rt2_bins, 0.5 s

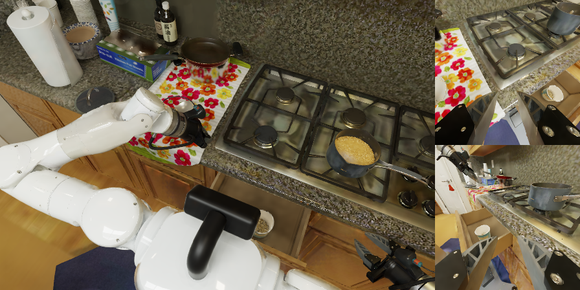R 278 -344 79, 56 72 -41, 79 -61 0, 35. L 394 190 118, 53 -34 -77, -53 -85 0, 35. Camera -99 -67 886, 51 24 -83, 42 -91 0

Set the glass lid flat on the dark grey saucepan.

0 116 139 120 128 128 133 171 131 171 131 128 126 145 151
